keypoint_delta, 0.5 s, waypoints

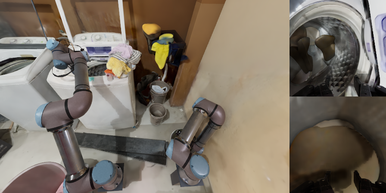R 453 1322 498, 0 100 0, -95 0 -32, 49. L -518 540 911, 31 78 54, 27 -62 74, 50. Camera 1420, 1 73 68, 100 -1 0

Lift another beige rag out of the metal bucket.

R500515499504499501496499499 L496394442499461526515484530
